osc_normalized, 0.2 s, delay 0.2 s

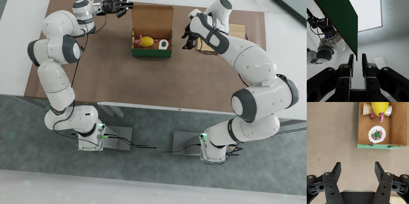R 509 -144 182, -2 39 -92, 99 10 2, 68. L 681 182 257, 1 -98 17, 98 5 21, 18. Camera -141 -8 1182, 26 1 -97, 8 -100 1

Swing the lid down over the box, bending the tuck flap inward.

[-0.043, -0.123, 0.020, 0.000, 0.000, 0.000, -0.55, 0.003, 0.002, -0.003, 0.000, 0.000, 0.000, 0.58]
